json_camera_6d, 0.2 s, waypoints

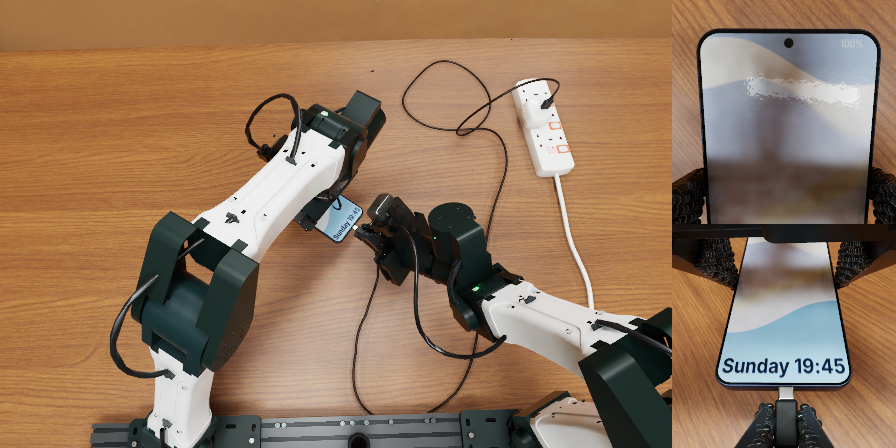R 51 15 740, -71 -28 64, 58 -75 31, 10. L -42 -44 765, -22 19 96, 59 -75 29, 76. Camera 789, 0 -35 -94
{"right": {"position": [0.051, 0.015, 0.740], "rotation": [-0.397, -0.592, -0.701, 0.579, -0.754, 0.309], "gripper": 0.010}, "left": {"position": [-0.042, -0.044, 0.765], "rotation": [-0.777, -0.628, -0.052, 0.589, -0.754, 0.290], "gripper": 0.076}}

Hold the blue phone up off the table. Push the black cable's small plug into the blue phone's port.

{"right": {"position": [0.051, 0.018, 0.741], "rotation": [-0.401, -0.592, -0.699, 0.579, -0.755, 0.308], "gripper": 0.000}, "left": {"position": [-0.043, -0.047, 0.764], "rotation": [-0.774, -0.630, -0.068, 0.589, -0.755, 0.286], "gripper": 0.035}}
